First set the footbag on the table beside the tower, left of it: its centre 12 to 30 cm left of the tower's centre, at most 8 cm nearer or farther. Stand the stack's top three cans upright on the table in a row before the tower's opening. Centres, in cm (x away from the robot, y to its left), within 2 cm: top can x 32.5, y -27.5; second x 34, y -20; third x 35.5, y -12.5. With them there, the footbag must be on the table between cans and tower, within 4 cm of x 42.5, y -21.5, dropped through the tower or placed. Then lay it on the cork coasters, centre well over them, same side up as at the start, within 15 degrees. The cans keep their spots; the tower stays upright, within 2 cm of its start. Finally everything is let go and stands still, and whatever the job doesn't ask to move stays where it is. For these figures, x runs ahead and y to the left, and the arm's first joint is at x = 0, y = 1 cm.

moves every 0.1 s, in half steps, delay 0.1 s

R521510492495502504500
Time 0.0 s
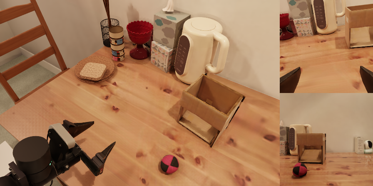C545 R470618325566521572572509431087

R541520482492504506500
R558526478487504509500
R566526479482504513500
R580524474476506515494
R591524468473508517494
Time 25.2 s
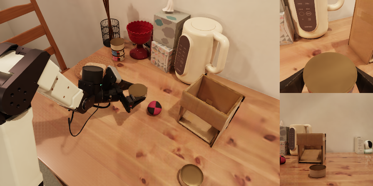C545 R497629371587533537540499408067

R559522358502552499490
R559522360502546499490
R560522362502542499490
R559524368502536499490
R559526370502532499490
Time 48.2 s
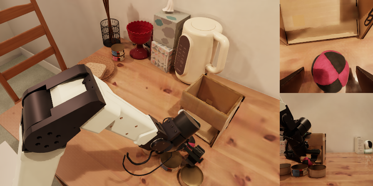C545 R534650336549575544564503423075

R507506502500502500460
R504506502500502500474
R503506500500502500489
R502490499500502500490
R499472498500502500490
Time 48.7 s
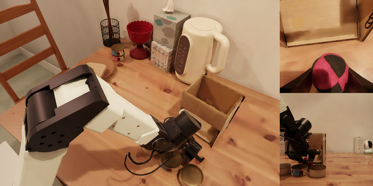C545 R535650336550575544564502423046

R491462491
R488456487
R492476489
R496492495
hold
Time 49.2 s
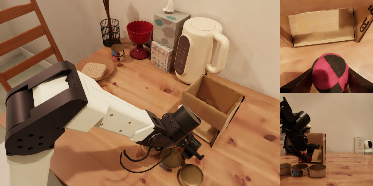C545 R533644335550575544564503423046

hold
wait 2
R485484511
R473470520
R447460543
R429460555
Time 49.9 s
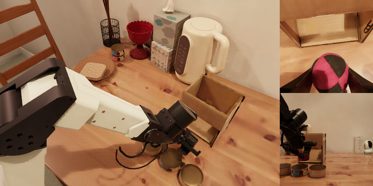C545 R529640337550575544564502423046

R407470573498494501490
R396482578498488501490
R388490584500480503490
R388490584500474500490
R388488584500470500490
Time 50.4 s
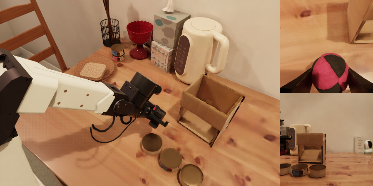C545 R505634357543575550574502433046

R389488586500466500490
R389486586500464500490
R389484589502464499490
R389488589500464500490
R388492587497462500490
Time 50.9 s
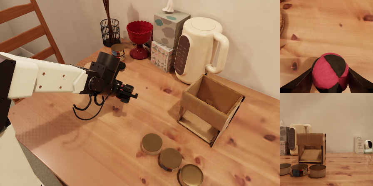C545 R477631379526575561591502459046

R388492587497464500490
R385494587500466500490
R396496578500472500490
R408496570498478501490
R430496554497486500490
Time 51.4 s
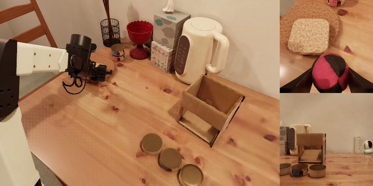C545 R450628400508575566599502485046

R448498541497492500490
R475502520
R495506506
R504506502
R504504502
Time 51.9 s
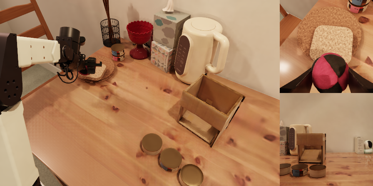C545 R441627406503575566600502492046

R504504502
R502502503
hold
hold
hold
hold
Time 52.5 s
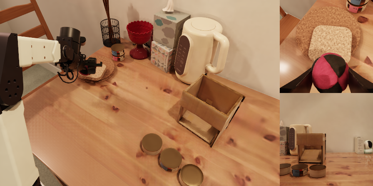C545 R441628407504575565600502491046

R501502519
R503504535
R507508557
R509512570
R508528566
R508542556
